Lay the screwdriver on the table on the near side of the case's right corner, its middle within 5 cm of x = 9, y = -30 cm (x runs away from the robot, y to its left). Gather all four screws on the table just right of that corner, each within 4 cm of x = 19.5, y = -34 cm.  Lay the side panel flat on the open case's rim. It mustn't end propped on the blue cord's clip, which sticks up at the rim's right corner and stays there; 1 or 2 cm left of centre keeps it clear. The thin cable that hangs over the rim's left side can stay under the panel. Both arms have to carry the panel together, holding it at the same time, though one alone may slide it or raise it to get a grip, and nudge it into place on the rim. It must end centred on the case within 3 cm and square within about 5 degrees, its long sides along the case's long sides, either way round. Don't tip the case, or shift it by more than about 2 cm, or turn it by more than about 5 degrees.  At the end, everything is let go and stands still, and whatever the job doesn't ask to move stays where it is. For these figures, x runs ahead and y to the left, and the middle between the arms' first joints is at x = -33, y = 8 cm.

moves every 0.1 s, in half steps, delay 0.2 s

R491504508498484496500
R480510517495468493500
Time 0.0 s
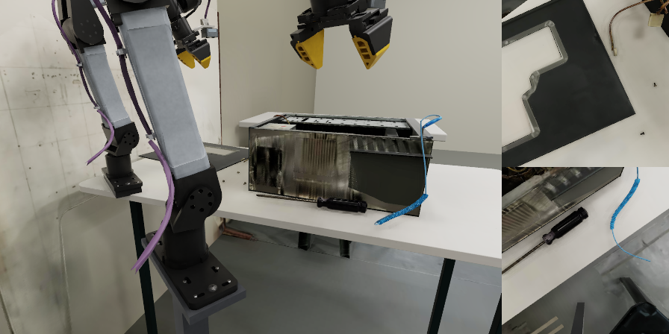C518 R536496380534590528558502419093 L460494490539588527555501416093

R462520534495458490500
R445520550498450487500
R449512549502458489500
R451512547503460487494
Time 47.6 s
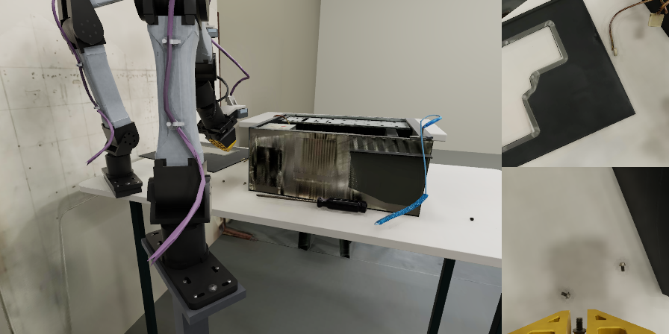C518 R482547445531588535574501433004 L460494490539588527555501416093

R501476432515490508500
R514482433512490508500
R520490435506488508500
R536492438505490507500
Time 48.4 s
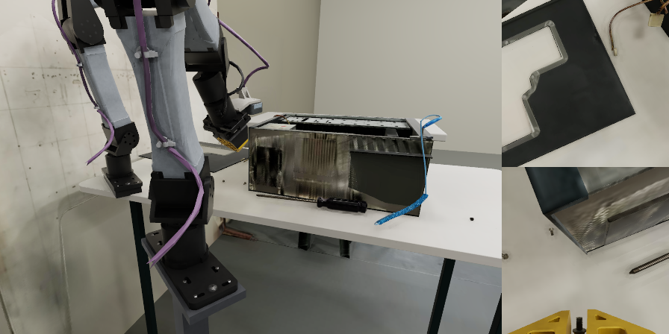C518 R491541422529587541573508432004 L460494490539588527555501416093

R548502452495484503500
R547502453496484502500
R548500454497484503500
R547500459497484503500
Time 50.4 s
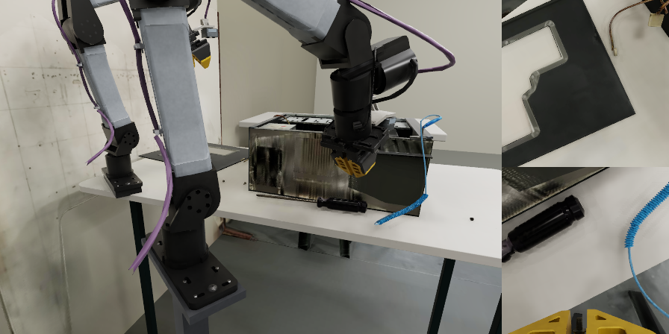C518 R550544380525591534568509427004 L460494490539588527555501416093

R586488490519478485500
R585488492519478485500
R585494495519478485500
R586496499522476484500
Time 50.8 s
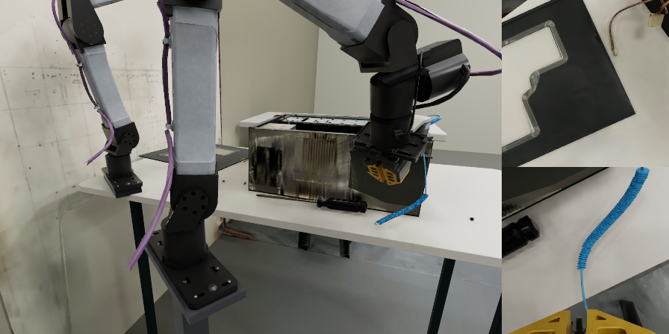C518 R561545375525589537569510429004 L460494490539588527555501416093

R585496503522476484500
R588500509523476486500
R587502516525474487500
R582504522525474487500
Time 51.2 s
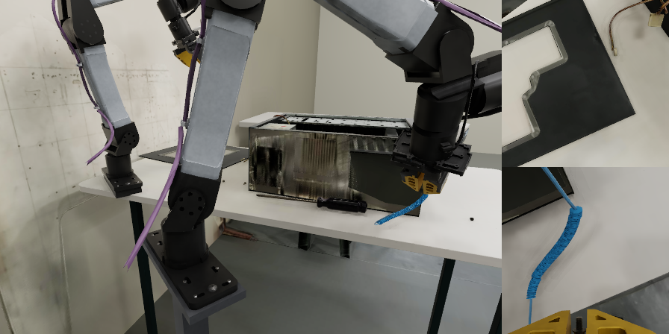C518 R576548370526586543573512433004 L460494490539588527555501416093

R574512531528472490500
R569516540529472491500
R567518545528470493500
R559524554525470493500
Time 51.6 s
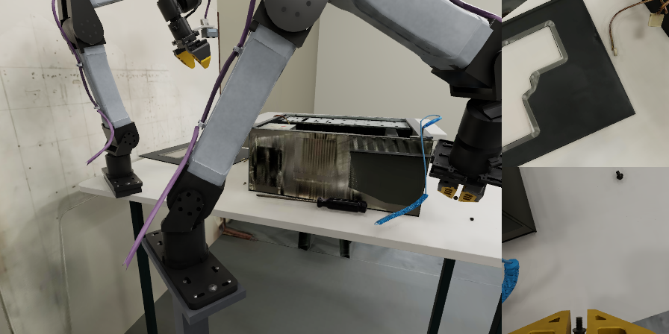C518 R589551370526582550578512439004 L460494490539588527555501416093

R552530562522468493500
R542532567521468494500
R528538570512468495500
R513538576508470497500
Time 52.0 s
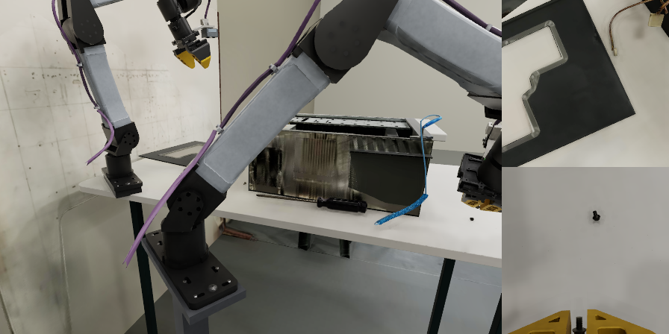C518 R602557373524578557584513447004 L460494490539588527555501416093

R502532574505472497500
R501526562505476497500
R500524548501478496500
R498524538498482496500
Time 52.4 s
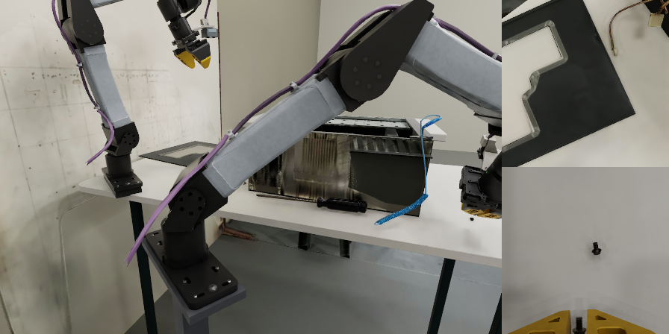C518 R606564382519578559589511457004 L460494490539588527555501416093

R495522533497484497500
R493522532497484497500
R493518529499486499500
R493518529499486499500
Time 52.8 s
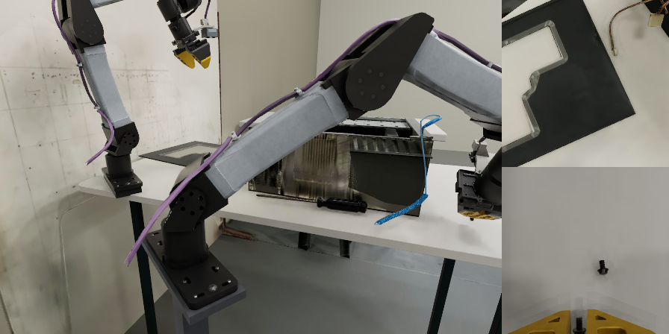C518 R607566384517580557591508460004 L460494490539588527555501416093

R493520529497486500500
R493522532496486499500
R490520529499488499500
R487516526500488500500
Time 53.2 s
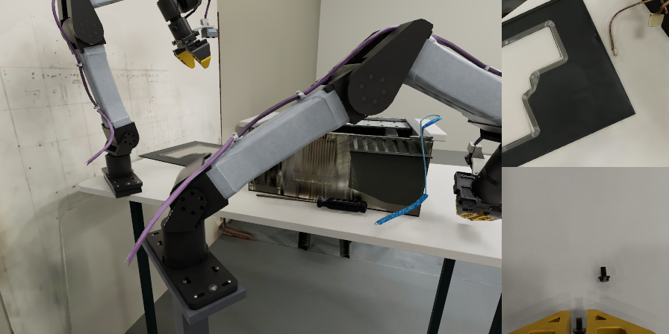C518 R608568385517582554592506462004 L460494490539588527555501416093

R489512522503490500500
R488512519504490501500
R490512520504490501500
R488510519506490502500
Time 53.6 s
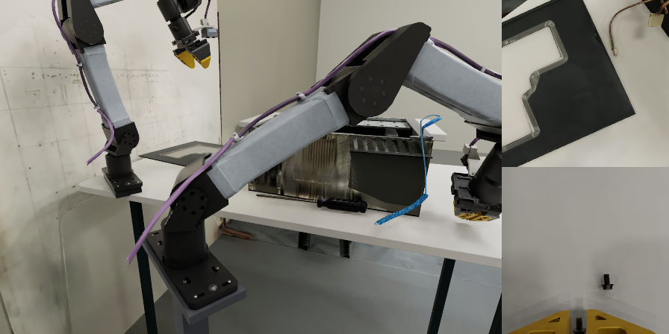C518 R607569386517583553593505463004 L460494490539588527555501416093

R490510520506492502500
R490510520506492502500
R491510522507492501500
R491510522507492501500
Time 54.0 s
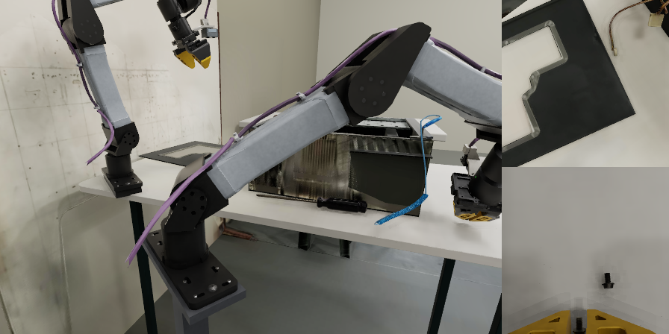C518 R607569386516583553593505463004 L460494490539588527555501416093

R490510520506492502500
R490510520506492502500
R490510520506492502500
R490510520506492502500
R491510522506492502500
R491510522507492501500
R491510522507492501500
R491510522507492501500
R490510520506492502500
R490510520506492502500
R490510520506492502500
R493506520506492500500
R493506520506492500500
R493504517506494500500
R492504515507494501500
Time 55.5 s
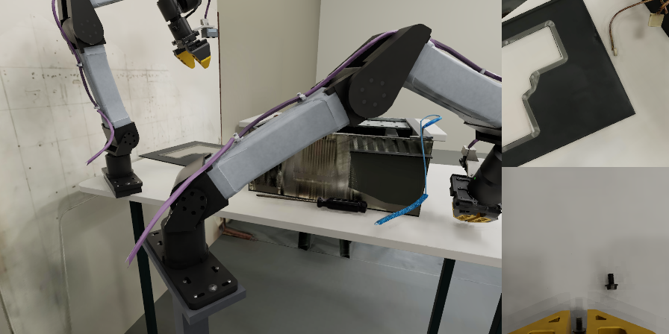C518 R607570386516584553593505464004 L460494490539588527555501416093

R494504513506494502500
R494504513506494502500
R494502513507496501514
R494500513507496501511
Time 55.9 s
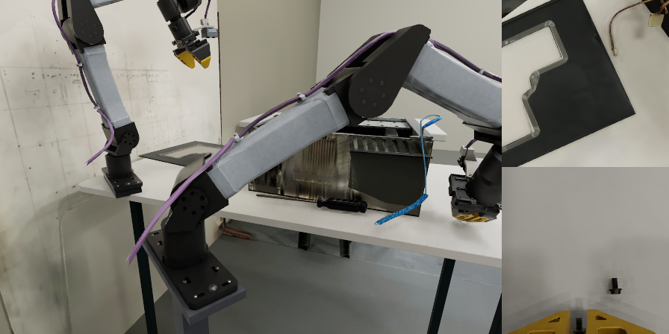C518 R607570387515584553594505465004 L460494490539588527555501416093

R494498513507496501506
R492498512507496501500
R492498512507496501500
R492498512507496501500
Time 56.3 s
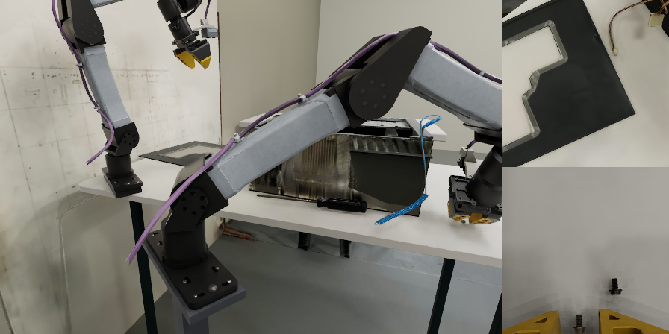C518 R607570387515584553594505465016 L460494490539588527555501416093

R492482512507496498500
R494464513507496495500
R492444512507496493500
R496420510506496487500
R498396511507496483500
R502376513509496478500
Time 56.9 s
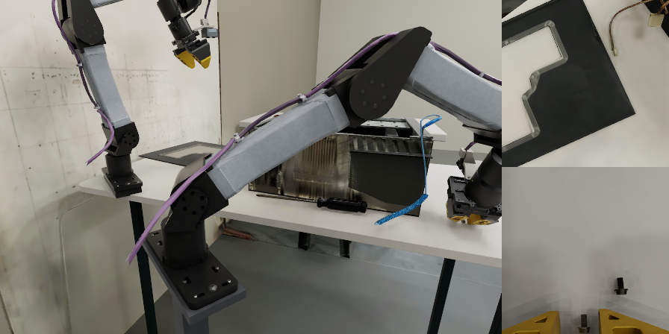C518 R606571387514584553594506465016 L460494490539588527555501416093

R502366494520502480500
R498368475532508485500
R473376449523514486500
R456382423512520484500
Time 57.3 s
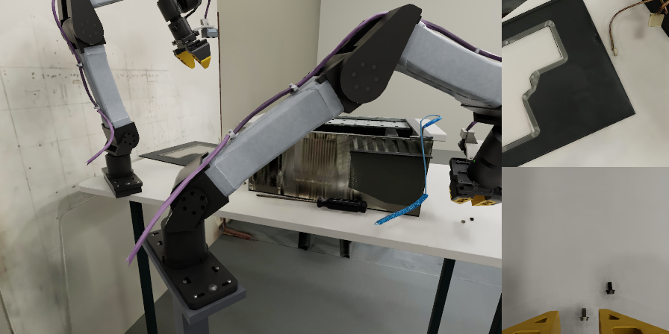C518 R606559387519581556594502466016 L460494490539588527555501416093

R443390428499520480500
R446394450490516475500
R450414463486512474500
R442438472482510478500
